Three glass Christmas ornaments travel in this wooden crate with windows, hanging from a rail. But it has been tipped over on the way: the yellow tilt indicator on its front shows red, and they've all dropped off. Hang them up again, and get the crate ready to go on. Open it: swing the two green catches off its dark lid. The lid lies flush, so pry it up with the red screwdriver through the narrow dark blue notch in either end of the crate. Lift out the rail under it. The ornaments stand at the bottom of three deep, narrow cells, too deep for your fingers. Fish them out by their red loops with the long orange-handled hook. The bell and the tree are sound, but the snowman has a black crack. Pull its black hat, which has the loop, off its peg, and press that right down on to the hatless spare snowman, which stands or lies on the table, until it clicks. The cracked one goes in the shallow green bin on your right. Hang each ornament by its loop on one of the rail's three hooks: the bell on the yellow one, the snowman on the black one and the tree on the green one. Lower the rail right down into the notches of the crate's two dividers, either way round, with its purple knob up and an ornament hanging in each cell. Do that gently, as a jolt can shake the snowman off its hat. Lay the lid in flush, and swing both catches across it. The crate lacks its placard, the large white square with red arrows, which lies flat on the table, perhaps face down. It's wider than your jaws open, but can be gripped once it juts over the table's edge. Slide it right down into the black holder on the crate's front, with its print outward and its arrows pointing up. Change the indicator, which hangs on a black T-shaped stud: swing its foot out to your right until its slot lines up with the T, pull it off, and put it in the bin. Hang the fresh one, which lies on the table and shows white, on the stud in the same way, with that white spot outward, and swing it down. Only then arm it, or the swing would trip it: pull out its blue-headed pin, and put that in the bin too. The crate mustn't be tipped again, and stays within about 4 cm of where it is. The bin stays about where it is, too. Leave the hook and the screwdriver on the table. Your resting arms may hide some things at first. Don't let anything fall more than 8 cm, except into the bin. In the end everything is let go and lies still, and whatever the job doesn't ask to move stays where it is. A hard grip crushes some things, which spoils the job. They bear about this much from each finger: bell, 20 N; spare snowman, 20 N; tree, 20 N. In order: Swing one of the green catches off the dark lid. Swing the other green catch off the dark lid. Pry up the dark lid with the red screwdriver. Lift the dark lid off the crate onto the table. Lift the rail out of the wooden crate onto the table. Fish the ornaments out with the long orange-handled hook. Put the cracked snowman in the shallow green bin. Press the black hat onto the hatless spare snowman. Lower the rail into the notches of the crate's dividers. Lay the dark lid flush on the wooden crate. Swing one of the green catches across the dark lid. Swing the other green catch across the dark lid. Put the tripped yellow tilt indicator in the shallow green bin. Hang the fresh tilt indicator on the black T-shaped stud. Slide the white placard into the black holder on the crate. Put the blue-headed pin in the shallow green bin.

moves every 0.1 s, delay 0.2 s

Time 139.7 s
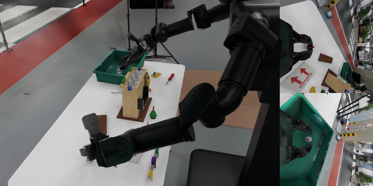C532 R465692635425564486482500598050e586608622 L446688450463563568587499549021e547608406

L498497501
L499498501
hold
L499501501
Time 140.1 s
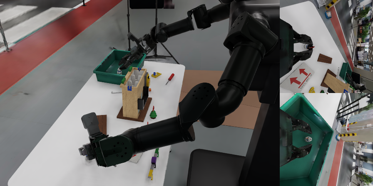C532 R465692635425564486482500598050e586608622 L445687450462562569587499549021e547608406

L499504501
L500506501
L500507501
L501505501
L501505501
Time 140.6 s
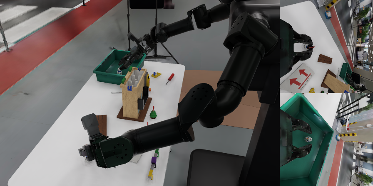C532 R465692635425564486482500598050e586608622 L445689450462562569587499549021e546609407

L500506501
L501505501
L501502502
hold
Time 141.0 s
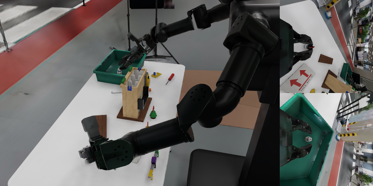C532 R465692635425564486482500598050e586608622 L445691450462562569587499549021e546610408

hold
L501501501501500500516
L501501501501500500516
L501501500500500500513
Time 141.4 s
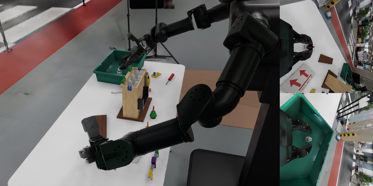C532 R465692635425564486482500598050e586608622 L445690450462562569587499549022e546610409

L501501500500500500506
hold
hold
hold
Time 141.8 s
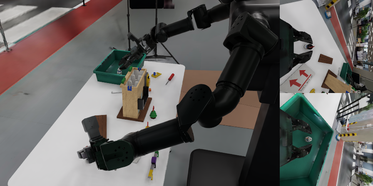C532 R465692635425564486482500598050e587608623 L445691450462561569587499549036e546610408

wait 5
R505496501 L503494494
R509492502 L506489489
R516486505 L511484480
R521482506 L516482477499502499500
R523481507 L533487479495509499500
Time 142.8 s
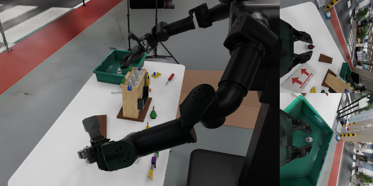C532 R469688635425564486482500598050e592606626 L448686445462561569587499549036e550606403

R523482506 L547491485493515499500
R518485504 L558496488491519498500
R513489504 L561499488489520498500
R507494503 L561499489489521498500
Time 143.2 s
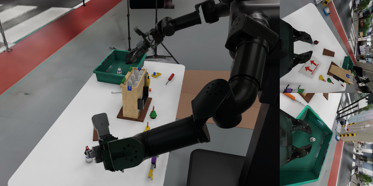C532 R477682637425564486482500598050e600602632 L466681439477569569596503529036e556596394

R503498502 L562499490490521498500
L561498490490521498500
L562498489490521498500
L556498490491519498500
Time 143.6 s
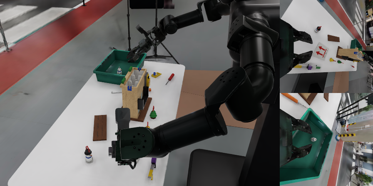C532 R478681637425564486481500598050e603600633 L487680435496577563600504502036e562585388

L552499490492517498500
L538499494494512498500
L525499495496508498500
L512500498498504499500
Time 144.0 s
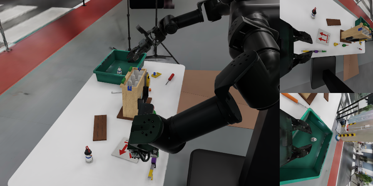C532 R478681637425564486482500598050e603600633 L507679431511584553598501479036e566575385

L505501499
L503501500
L502501499
L502501499
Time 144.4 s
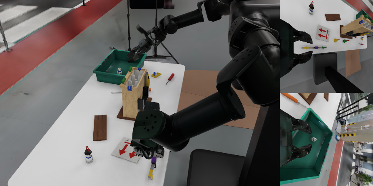C532 R478681637425564486482500598050e603600633 L509679431513585552597500475036e567573385

L502502499
L502502499
L502501499
L501501499
L501501499
L501501499
L501501499
L501501499
L502507503
L503513507
L505519513
L506521514501499500500
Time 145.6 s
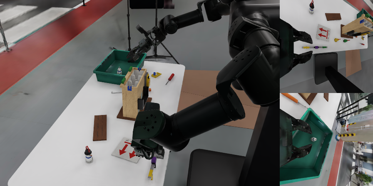C532 R478681637425564486482500598050e603600633 L509681432513585551597500476036e566574385

L506518513
L505515510
L503512509
L503510508
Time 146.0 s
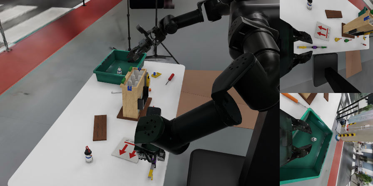C532 R478681637425564486482500598050e603600633 L511688436512585551597500476036e565578385

L502508506
L502505504
L501505504
L501507504
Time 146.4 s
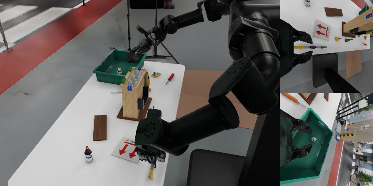C532 R478681637425564486482500598050e603600633 L512691438512585552597500476036e565581386

L501508505
L502507504
L501504502
hold
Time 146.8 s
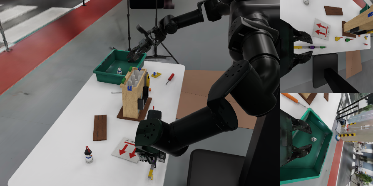C532 R478681637425564486482500598050e603600633 L512694439512585552597500476036e564582386

hold
hold
L500500501500500500473
L500500501500500500473
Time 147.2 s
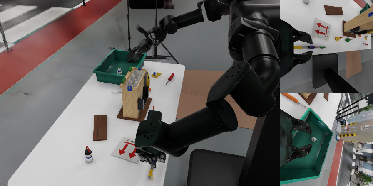C532 R478681637425564486482500598050e603600633 L512694440512585552597500476036e564582386

L500500501500500500479
L500500501500500500491
L500500501500500500491
L500500501500500500491
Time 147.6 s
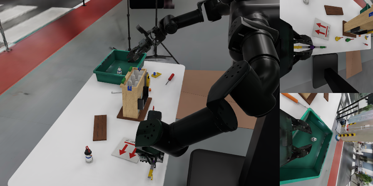C532 R478681637425564486482500598050e603600633 L512694440512585552597500477018e565581386

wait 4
L500492500
L500484500
L500470507
L500460516
L502469536502501501490
L505484550503502500490
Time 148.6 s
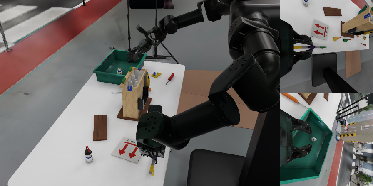C532 R478681637425564486482500598050e603600633 L513685443513585552597499477018e565577385

L508492559504502500490
L506492560503501500490
L506492556503501500490
L505492555504502501490
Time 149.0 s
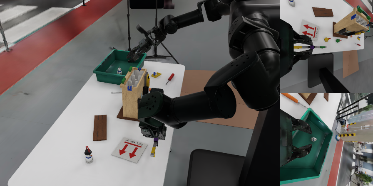C532 R478681637425564486482500598050e603600633 L516681466514583553597499476018e564579386

L503494539503501501490
L502494527
L499496512
L499497506
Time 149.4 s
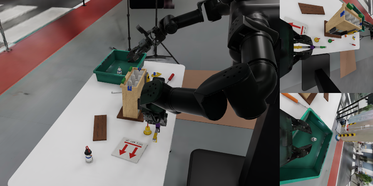C532 R478681637425564486482500598050e603600633 L518680479514582555597500476018e562585388

L497498501
L498498500
L498498500
L498498500
L498498500
L498498500
L498498500
L498499500
hold
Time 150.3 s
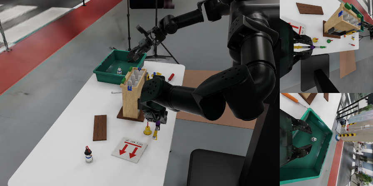C532 R478681637425564486482500598050e603600633 L518679480514582556597500475018e561586388

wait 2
L500500505
L501500509
L503500519
L504501526
L505500533502501500490
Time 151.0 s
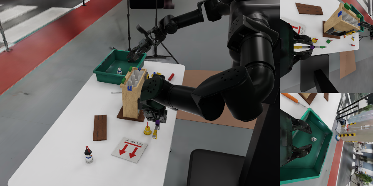C532 R478681637425564486482500598050e603600633 L518680483514582555597500476018e560589390

L505500535
L506501535
L507501536
L501501529
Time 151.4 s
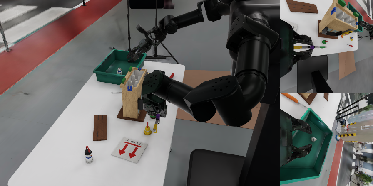C532 R478681637425564486482500598050e603600633 L520680496514582556597501476018e556597394

L495502523
L490503512
L489503507
L489502503
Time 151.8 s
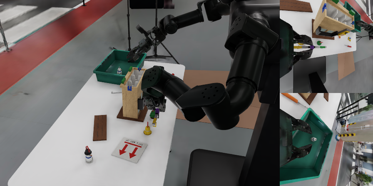C532 R478681637425564486482500598050e603600633 L518681505514581557597501475018e552604399

L491501503
L492501503
L492501503
L492501503
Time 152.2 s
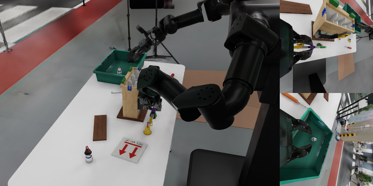C532 R478681637425564486482500598050e603600633 L513681506514581557597501475018e550606402

L493501503
L497497502
L500493501
L501491501
